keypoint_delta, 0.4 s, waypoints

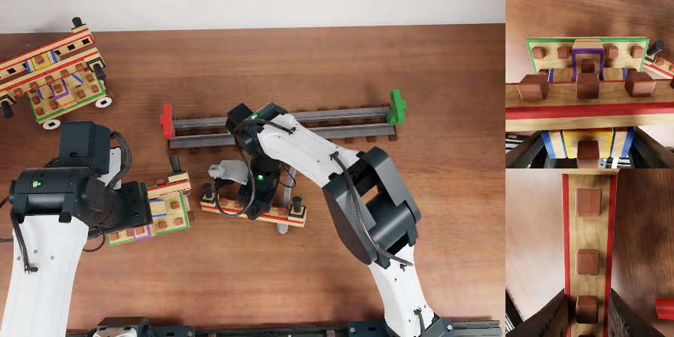R -4 854 231, -17 90 -40, 28 43 86, 31. L -218 690 176, 3 99 15, 97 -6 23, 64. Camera 898, -1 94 35, 100 1 0

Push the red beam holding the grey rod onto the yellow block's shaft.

R502471500507511525490485471 L500500500460502490540497509
